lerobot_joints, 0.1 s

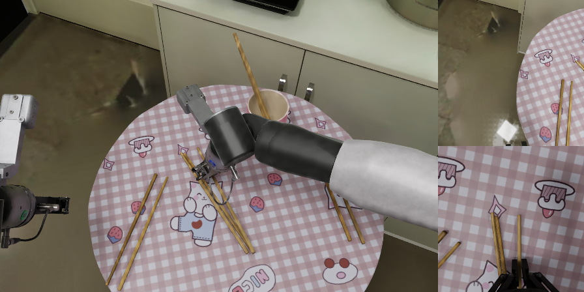R joints 68 10 -88 -55 122 44 -51, 552 -13 12, 27 6 -96, 21 -98 0, 5. L joints -88 65 101 -102 -116 47 31, 490 271 132, 40 -12 -91, -27 -96 0, 14. Camera 122 73 823, 51 -12 -85, -23 -97 0
{"right_j1.pos": 68.1, "right_j2.pos": 9.8, "right_j3.pos": -87.8, "right_j4.pos": -55.1, "right_j5.pos": 122.0, "right_j6.pos": 44.4, "right_j7.pos": -50.8, "right_grip.pos": 7, "left_j1.pos": -87.7, "left_j2.pos": 65.0, "left_j3.pos": 100.7, "left_j4.pos": -101.9, "left_j5.pos": -115.8, "left_j6.pos": 46.5, "left_j7.pos": 31.4, "left_grip.pos": 20}

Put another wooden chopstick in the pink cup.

{"right_j1.pos": 68.4, "right_j2.pos": 11.0, "right_j3.pos": -87.4, "right_j4.pos": -57.2, "right_j5.pos": 122.5, "right_j6.pos": 44.0, "right_j7.pos": -51.7, "right_grip.pos": 0, "left_j1.pos": -87.7, "left_j2.pos": 65.0, "left_j3.pos": 100.7, "left_j4.pos": -101.9, "left_j5.pos": -115.8, "left_j6.pos": 46.5, "left_j7.pos": 31.4, "left_grip.pos": 21}
